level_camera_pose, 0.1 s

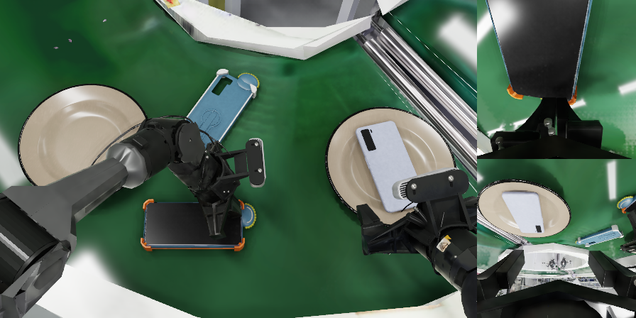R 241 679 238, -17 74 65, -96 1 -26, 83. L 14 828 286, 41 90 -12, -4 15 99, 0. Camera 871, 3 91 41, 100 -3 0
R560670309483574565404501474083 L504707321541590488496515599000

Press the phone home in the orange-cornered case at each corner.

R560670309483574565403500474084 L504710319542589485498518598000
